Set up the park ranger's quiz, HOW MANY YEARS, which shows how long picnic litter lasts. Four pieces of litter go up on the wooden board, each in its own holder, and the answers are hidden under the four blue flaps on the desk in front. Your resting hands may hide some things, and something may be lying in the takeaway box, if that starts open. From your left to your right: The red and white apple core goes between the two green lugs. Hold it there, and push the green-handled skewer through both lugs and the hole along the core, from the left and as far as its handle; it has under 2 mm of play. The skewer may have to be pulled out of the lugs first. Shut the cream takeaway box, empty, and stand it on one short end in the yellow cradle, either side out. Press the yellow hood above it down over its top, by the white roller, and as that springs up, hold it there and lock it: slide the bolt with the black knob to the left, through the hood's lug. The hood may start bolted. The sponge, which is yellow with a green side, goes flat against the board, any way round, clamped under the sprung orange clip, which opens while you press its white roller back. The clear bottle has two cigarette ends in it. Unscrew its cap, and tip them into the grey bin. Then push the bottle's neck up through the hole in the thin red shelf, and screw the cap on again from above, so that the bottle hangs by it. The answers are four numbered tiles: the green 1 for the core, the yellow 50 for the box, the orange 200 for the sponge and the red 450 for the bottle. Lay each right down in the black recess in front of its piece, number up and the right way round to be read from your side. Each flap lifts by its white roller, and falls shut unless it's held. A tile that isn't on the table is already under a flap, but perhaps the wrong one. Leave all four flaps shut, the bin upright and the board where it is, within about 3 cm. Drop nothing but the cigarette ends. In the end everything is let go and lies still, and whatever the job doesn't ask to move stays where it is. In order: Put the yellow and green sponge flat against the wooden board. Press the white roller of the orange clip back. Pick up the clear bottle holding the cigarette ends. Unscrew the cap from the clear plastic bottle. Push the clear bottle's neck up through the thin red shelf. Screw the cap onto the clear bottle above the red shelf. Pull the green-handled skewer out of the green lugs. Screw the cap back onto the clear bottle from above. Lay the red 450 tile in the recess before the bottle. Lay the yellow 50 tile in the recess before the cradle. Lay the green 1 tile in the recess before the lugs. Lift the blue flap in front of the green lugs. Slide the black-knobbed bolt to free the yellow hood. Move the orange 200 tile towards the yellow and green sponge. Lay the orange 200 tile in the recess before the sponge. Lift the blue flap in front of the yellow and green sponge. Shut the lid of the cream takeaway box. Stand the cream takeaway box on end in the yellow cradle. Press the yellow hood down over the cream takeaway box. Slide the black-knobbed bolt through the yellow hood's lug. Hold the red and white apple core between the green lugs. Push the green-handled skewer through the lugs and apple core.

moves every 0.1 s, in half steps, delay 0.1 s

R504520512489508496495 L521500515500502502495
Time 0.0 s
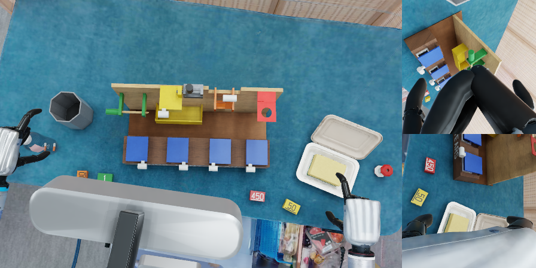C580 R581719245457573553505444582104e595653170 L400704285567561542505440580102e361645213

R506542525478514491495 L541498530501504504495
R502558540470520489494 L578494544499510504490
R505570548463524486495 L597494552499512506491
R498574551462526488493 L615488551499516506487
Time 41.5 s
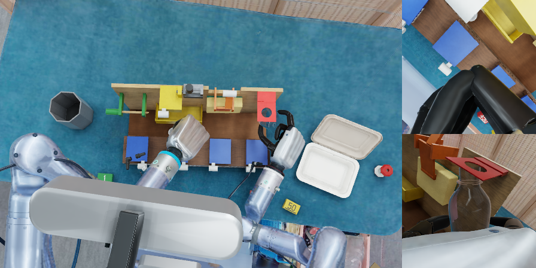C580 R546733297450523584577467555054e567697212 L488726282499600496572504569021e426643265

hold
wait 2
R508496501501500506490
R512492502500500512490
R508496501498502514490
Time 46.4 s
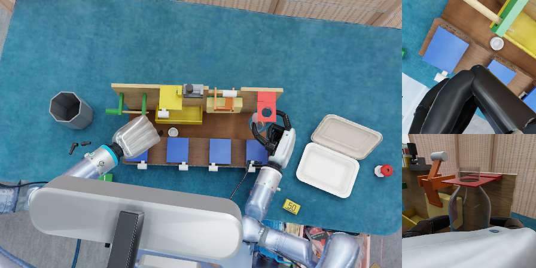C580 R540730297446500584584501554054e571695209 L458729284508600499585494552042e379642246

R498504500 L459480521497460468500
R498504500 L456484519497460466500
R498504500 L455488523497462466500
R498504500 L454490529497462466500
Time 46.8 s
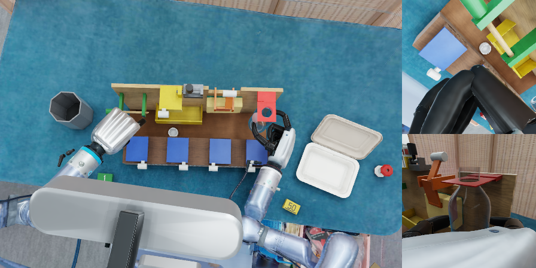C580 R540730297446499584584501554054e571696209 L450725288532595501563478574042e370649236

R498504500 L453494536498464464500
R498504500 L453496538500466462500
R498504500 L450500532499468466500
R498504500 L450502528499468466500
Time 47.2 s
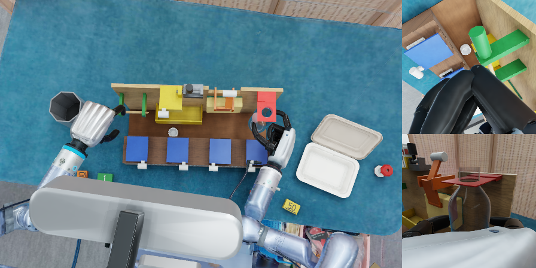C580 R540730297446499584584501554054e570695209 L441724295555583510535466588042e365658226

R498504500e498494510 L456506527497472468496
R498504500e498494512 L461510524498476472500
R498504500 L473506520499482480500
R498504500 L480506515500486486500
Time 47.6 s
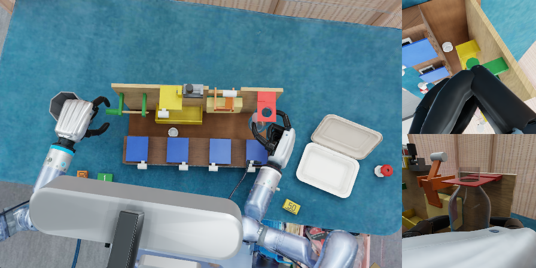C580 R540730297446499584584501554054e570695210 L433725301569569520509463593042e364665220

R498504500 L489502508501494492500
R498504500 L496502501
R498504500 L500500500
R498504500
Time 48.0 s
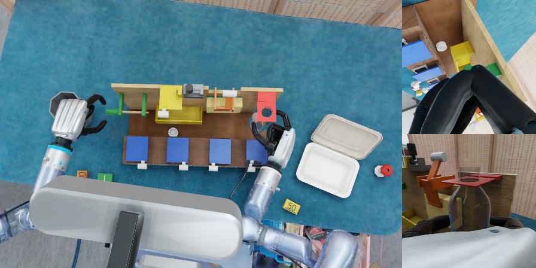C580 R540730297446499584584501554054e570695210 L431726302572565523504463593042e364668219

R498504500
R498504500
R498504498
R498504498
R498504500 L507506503
R498504500 L513512504
R498504500 L517512503
R498504498 L513510504
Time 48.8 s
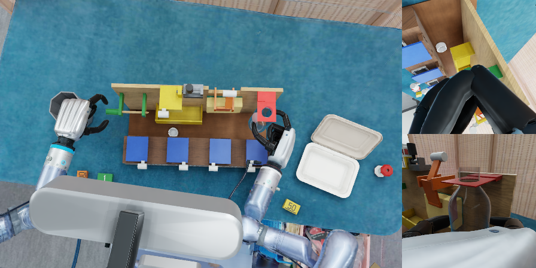C580 R540730297446499584584501554054e570695211 L432727302572566523504463593042e365669219

R498504498 L509508505
R498504498 L509508503500500500494
L510508502500500502494
L513510504
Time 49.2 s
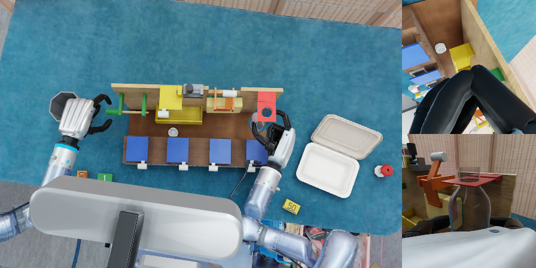C580 R540730297446499584584501554054e570695211 L434729303571566523504463593038e366671221

L509506503
L504502501500498498467
L500500500500498500467
L500498500500500500490
